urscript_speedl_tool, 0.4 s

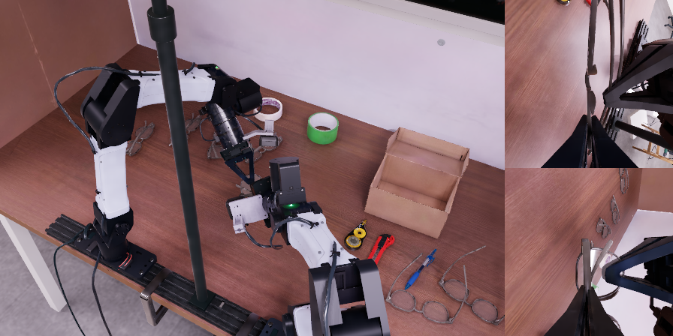R 15 847 745, -32 57 76, -30 -82 49, 4. L -8 842 783, 40 74 -54, -3 -58 -81, 4. Camera 1021, 0 72 70, 100 0 0

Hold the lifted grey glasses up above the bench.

speedl(in_tool([-0.021, 0.025, -0.008, 0.00, -0.29, -0.01]), a=5) # right
rq_move(250) # right
speedl(in_tool([0.017, -0.019, -0.005, 0.05, 0.02, -0.24]), a=5) # left
rq_move(255) # left
